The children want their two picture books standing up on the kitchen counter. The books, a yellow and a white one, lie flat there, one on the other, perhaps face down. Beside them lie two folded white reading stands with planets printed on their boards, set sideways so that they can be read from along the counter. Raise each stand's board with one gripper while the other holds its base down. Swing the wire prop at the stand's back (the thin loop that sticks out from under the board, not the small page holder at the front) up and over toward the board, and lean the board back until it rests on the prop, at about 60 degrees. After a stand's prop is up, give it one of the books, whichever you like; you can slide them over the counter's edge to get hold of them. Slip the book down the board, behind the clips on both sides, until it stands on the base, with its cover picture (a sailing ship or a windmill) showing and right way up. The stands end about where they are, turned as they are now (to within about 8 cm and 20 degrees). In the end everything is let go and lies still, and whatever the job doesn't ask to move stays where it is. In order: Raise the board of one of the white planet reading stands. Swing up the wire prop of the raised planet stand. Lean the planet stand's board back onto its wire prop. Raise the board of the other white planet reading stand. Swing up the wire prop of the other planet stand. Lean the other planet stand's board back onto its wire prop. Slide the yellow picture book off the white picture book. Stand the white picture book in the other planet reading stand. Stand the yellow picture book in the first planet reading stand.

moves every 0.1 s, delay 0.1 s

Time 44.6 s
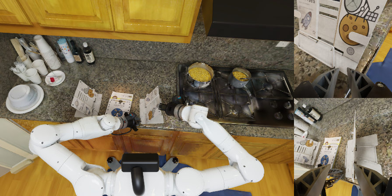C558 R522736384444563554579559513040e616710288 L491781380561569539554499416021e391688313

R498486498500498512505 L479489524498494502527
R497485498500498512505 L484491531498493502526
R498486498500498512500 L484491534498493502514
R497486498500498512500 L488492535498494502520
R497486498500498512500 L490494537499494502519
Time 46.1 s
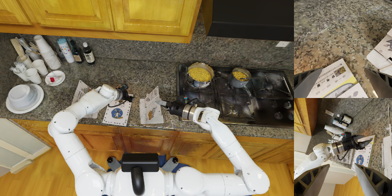C558 R517720380416529546541589519043e617710276 L472778430542578547576498435077e409687330

L495502523500497501500
L496502517
L496501515500498500500
L496502513
L499501510
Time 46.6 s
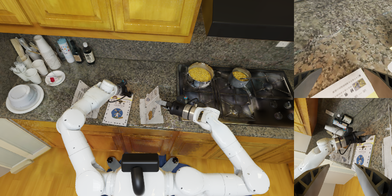C558 R517720380416528546541589519043e617710276 L469780440538579548579499439077e415690335

L499500508
L498500508500499500500e510498504
L499501507e511497504
L497500507
L497499507501499501500
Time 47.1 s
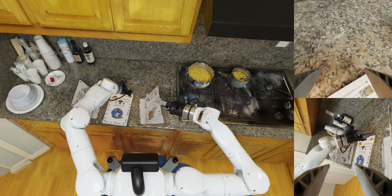C558 R517720380416528546541589520043e617710276 L468781444538579548580499439077e419691337

L500500504
hold
hold
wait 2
L500508500
L499517500
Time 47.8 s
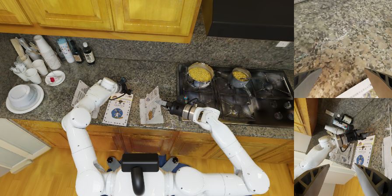C558 R517720380416528546541589520043e617710276 L467781445537579549580500440077e420692337

L496517496
L494511494
L494505488
L494502482
L499502475e489483490
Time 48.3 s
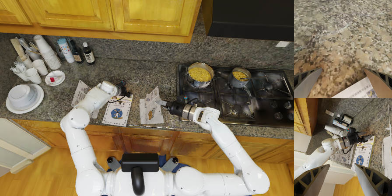C558 R517720380416528546541589520043e617710276 L466786442537578550580500440077e418693336

L504503471e491482490
L507504468
L507505467
L508505466
L508506465
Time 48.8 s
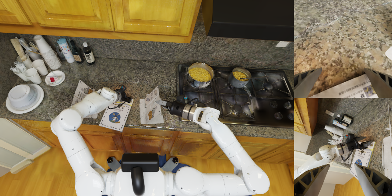C558 R517720380416528546541589520043e617710276 L467785430537578551581501441077e412685331

L508506465
L508507465
L508507465
L508507465
L506507472
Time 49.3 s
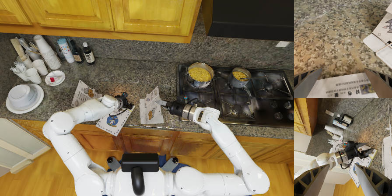C558 R517720380416528546541589520043e617710276 L471785417537577552581501441077e406682326

L504507479
L501506486
L500505489
L498490495
L497476501498500500500
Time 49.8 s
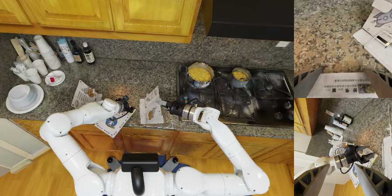C558 R517720380416528546541589520043e617710276 L473785411537578550580500440077e403681323

L500475503500497491500
L502482501500495484500e475513484
L500492493499495482495
L502492492500495481495
L500493488499495482494
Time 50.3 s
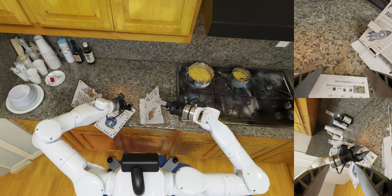C558 R517720380416528546541589520043e617710276 L472776410550570552582482446075e395684316

L498494486498495482500
L495494484499495482495
L492494482499494482500
L489493478498495482494
L488492476498495482495
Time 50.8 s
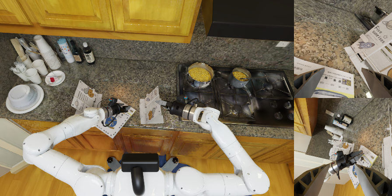C558 R517720380416528546541589520043e617710276 L469772403565551557576455454066e383694302

L484492474498494482493
L484491471498494482500
L482492471498495483493
L482491471499496484495
L485493479499496488500
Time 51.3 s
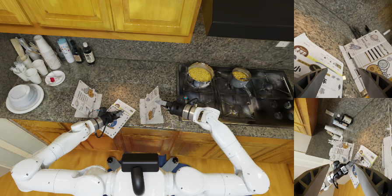C558 R517720380416528546541589520043e617710276 L460769389572532562562431463055e376710278

L485494479499496489495
L483493474499497488495
L480495474498496488500
L479495475498496489495
L479496474498496489500
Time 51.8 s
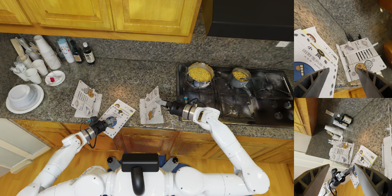C558 R517720380416528546541589520043e617710276 L451766376573518566548418470049e380724254

L477498473498496489500
L486499484499497494500
L485502484498497494500
L482502477498497490500
L476506473496495489500
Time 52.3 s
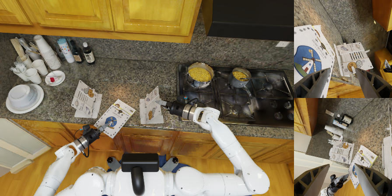C558 R517720380416528546541589520043e617710276 L442765364572508569535410475045e386727239

L477511474495494489500e519506474
L478513475494494487500e520509477
L484512482495496490500
L490515489495495491500
L494519492494495490500
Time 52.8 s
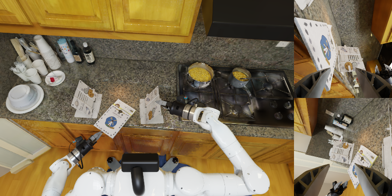C558 R517720380416528546541589520043e617710276 L432771352566501575518403485045e394729229

L496520493494495491500
L499515499495496493500e509513496
L502512502496498495500e508513498
L502509503498498496500
L502507503498498497500
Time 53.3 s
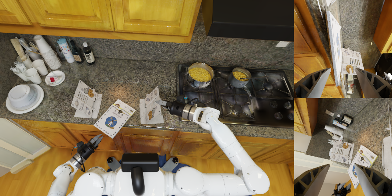C558 R517720380416528546541589520043e617710276 L431779351561500579506400495045e397733228

L502507502498498497500
L502506502498499497500
L501507502498499497500
L501506503498499498500
L501504502
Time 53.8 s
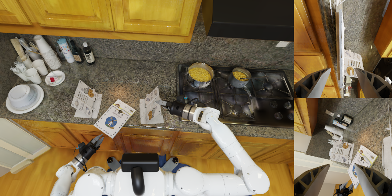C558 R517720380416528546541589520043e617710276 L432783352559500581501400500045e397735228

hold
hold
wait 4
L499500511
L497500522
L503498524
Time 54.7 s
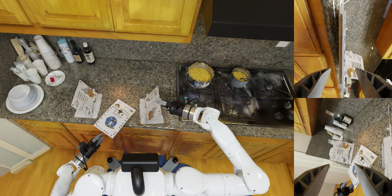C558 R517720380416528546541589520043e617710276 L432784355559500581500400500045e397737230

L510500520
L508499510501500499460
L504498503501500499460
L500500500500500500470
L500500500500500500490
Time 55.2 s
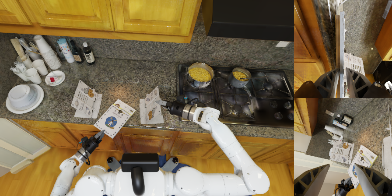C558 R517720380416528546541589520043e617710276 L434784361559500581500400500008e395740234

hold
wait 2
L502485500
L504470501501502499496
L517456502505508496496
L527453504508514494496
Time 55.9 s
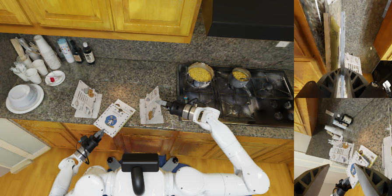C558 R517720380416528546541589520043e617710276 L436777361561498579498400499006e394738234

L533453506509516493496
L533455507509515493496
L536460507508514491496
L538462508508514490496
L535472507507512490496e489506541
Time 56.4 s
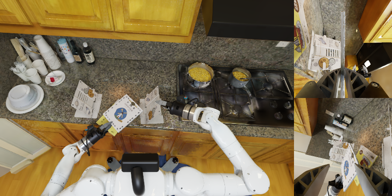C558 R517720380416528546541589520043e617710276 L453754365578478559483402486006e388740247

L527481507506509491496e493507536
L522489506504507494496
L515492504502505496496
L512492504502504495496
L511494504502504495496
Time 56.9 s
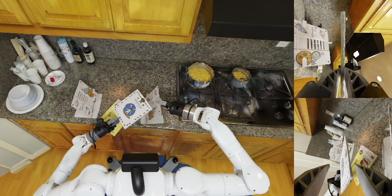C558 R517720380416528546541589520043e617710276 L465746368582464545469407482006e386745261

L511494504502503496496e501505516
L508495503502502497496e498500515
L507497502501503497496
L506497502501502497496
L506495502501502497496
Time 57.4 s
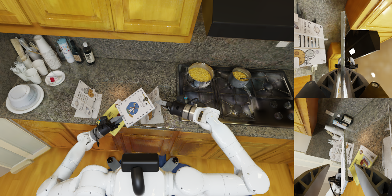C558 R517720380416528546541589520043e617710276 L469744369581458540463409481006e387748267

L506495502501502497496e500501511
L504497502e497497511
L502499501
hold
hold
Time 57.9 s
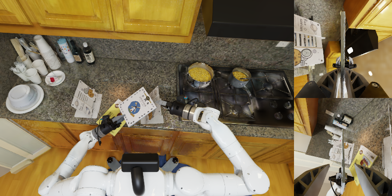C558 R517720380416528546541589520044e617710277 L471743370581455538460411481006e388749270

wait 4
R493504505499500501500
R486508511
R481510511498499500500
R482508510
R483506509 Le495493506
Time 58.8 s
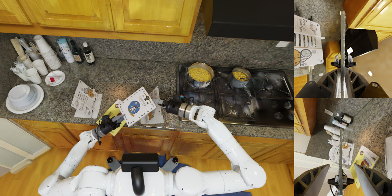C558 R511722384416529546540590518044e617712283 L471742370581455538460411481006e388749270

R484507508 Le495492506
R490505505500500500460 L501501499
R497503501500500500460
R500501501500500500470
R500502500499500500491
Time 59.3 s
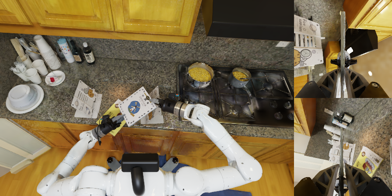C558 R506723386416528545540590519007e616713288 L471742370581455538460411481005e387747271

R500502501
R501502501
hold
L500499500501500500531
L500499500501500500531
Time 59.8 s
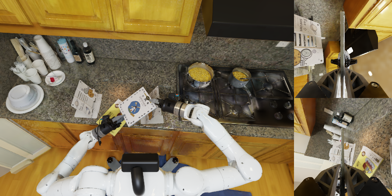C558 R506724386416529545540590518005e616714288 L471742370581455538459411481009e386747272

L500502501500500501521
R499497499 L501503500
R499498499 L500503500
R499498499
R499498499
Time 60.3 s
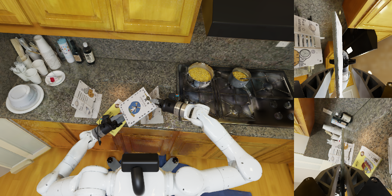C558 R507725387416529545541590517005e616714288 L471742370581455538459411480034e386747271

L488507494
L476514489
L479514493
R507498504502503494496 L482514493497494501500
R514497508504507488496 L480515489496488501500
R517495510505509486496 L485515488494485502500
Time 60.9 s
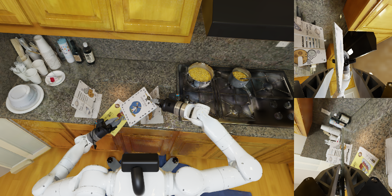C558 R509724388419533549546587518005e616713289 L462748366579456544462410479034e383741268

R516496508505509485496 L492512490494484502500e487464487
R516496509505509485496 L494512489494485502500e489467492
R515495509505509486496 L493513488494485502500
R514496508505509486496 L490514489494484502506
R514496508505508485496 L489514489494484502506
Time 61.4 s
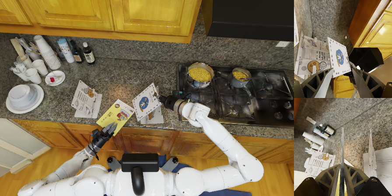C558 R518723393440547565570570514005e615710290 L455756362563465570473406478036e379726260

R514496508505508485496 L488516490494483502500
R515495509505509486496 L487517490495483502500
R515496509504508486496 L485519490494483503500
R515496509504508485496 L485520490494484503500
R508498506503505491496 L485520491494484502505
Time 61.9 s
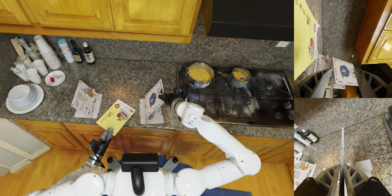C558 R527721398465554576588548506005e613708296 L447765357539476589485403480040e381725250

L485522492494483502505e516514471
L487522494494483502500e519517472
L488521497494483502500
L492519500494483502500
L494519501494483501500
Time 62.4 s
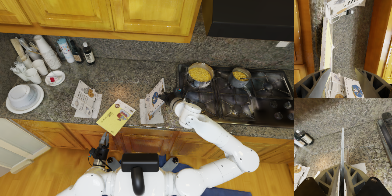C558 R528720398470555578590543504005e612707299 L439776354510488599496401488044e389732238

L498509501497491500500
L502508504497492500500
L501510507496488501500
L503508505497489499500e526525490
L505505505498493499500e525520490
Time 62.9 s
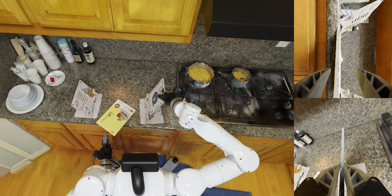C558 R528720398470555578590543504005e612707299 L438783356489495599500400495044e399743233

L503504506498494500500
L503504506499494500500
L504504505499494499500e524517494
L504505505498494499500e528515491
L502504505498494500500
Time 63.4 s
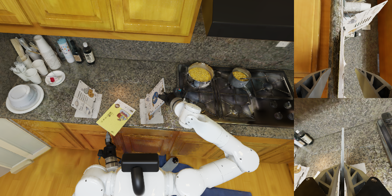C558 R528720398470555578590543504005e612707299 L440785359478499597500400498044e410752230

L501501503499497500500
L502501501e507502497
Le506501496
hold
hold
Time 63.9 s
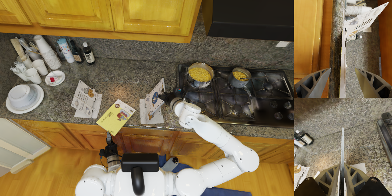C558 R528720398470555578590543504005e612707299 L440786360474500597500400500044e415755229

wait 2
R504510502 L498501508
R508520504501500501496 L496502516
R505525502 L494499520e514511503
R499523500 L495499519e518510500
R491524499 L494499510501499500460
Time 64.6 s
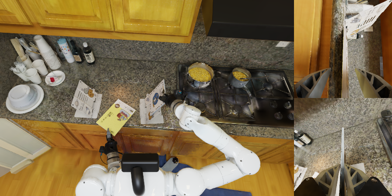C558 R529727400470553579590544505005e613709296 L439787366475500597500400500044e417758230

R487527498 L497498504501499500460
R484527497 L499484504500501501471
R485526497 L499471506499503501491e497493494
R489518499 L499471505500502501493e502493491
R493512499 L495475517499504501493
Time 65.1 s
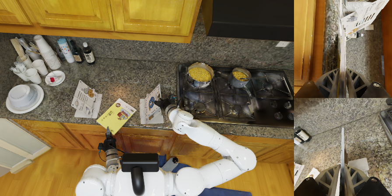C558 R523739399470553579590544505005e612713299 L438781369476502597501400502008e417757230

R495508499 L495481529497509503493
R495509499 L493475536499511504493
R496506499 L495480523500507502493
R499503499 L494480523500506504494
L495482530497508505494e482501522
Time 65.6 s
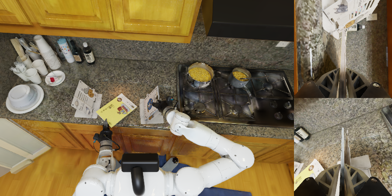C558 R521742399470554579590544505005e611714301 L436776380490509599505401509008e408756236

L491476536498509506494e480501527
L493480524500506503494
L491481523499505505494
L492482528496507506494
L488474533498508508494
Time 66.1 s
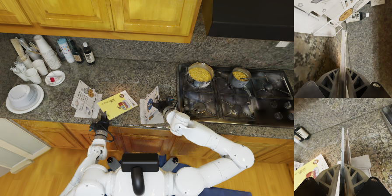C558 R521743399470554579590544505005e611714301 L434771393503517599515402516008e399755247

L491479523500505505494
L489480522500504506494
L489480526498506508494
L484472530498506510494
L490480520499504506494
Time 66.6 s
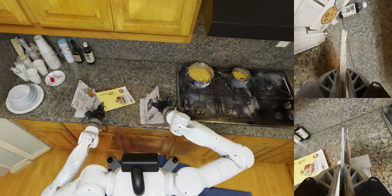C558 R521743399470554579590544505005e611714301 L429763406512524596529406520008e390750261

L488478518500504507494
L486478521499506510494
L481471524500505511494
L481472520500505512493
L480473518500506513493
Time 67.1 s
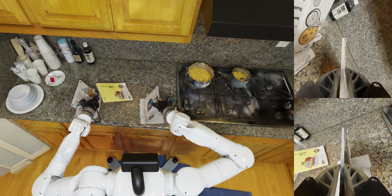C558 R521743399470554579590544505005e611714301 L422753416517529594546413519004e383741272

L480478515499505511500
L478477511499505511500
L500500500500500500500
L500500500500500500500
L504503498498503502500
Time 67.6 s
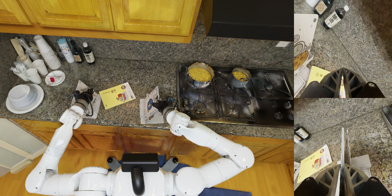C558 R521743399470554579590544505005e611714301 L416745421519533593558421516000e379733278

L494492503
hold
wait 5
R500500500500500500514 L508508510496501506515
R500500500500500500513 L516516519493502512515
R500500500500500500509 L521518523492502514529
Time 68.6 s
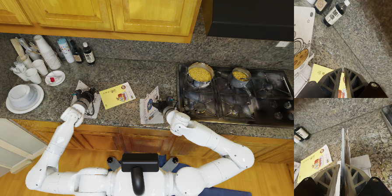C558 R521743399470554579590544505011e611714301 L417747424517538591565426519009e380732282

L523519524492502513520
L518512519494502509510
R504493497 L516513519494501509523
R508486495 L516516522494501511522
R508484495 L520516520494502510511
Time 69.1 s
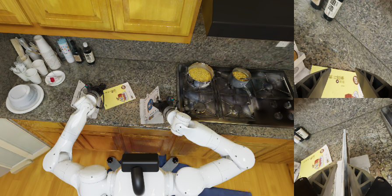C558 R522741398470554579590544505016e612713300 L426756434510553584579444526049e390739303

R508484494500500500509 L517516521494502510520
R510482492500500500509 L518517523494502511519
R511481493500500500506 L518518523494501510510
R510482492500500499520 L517518523494501510506
R510481491500500499520 L516519524494502511505
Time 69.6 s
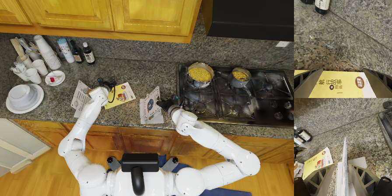C558 R527732395470554579590544505029e614710295 L436764446502562578588463528074e404740320

R510481491500500500510 L516519523494502511500
R506489495 L515520522494502511500
R502497499 L513519521494502511500
L510517518495501509500
L506511512497501507500
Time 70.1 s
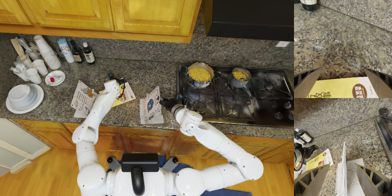C558 R530726393470554579590544504043e615709291 L444774457492569572595483527078e420735333

L504510509497501506500
L504509509497501505500
L505507508498501504500
L502506506498500504500
L502506505498501504500
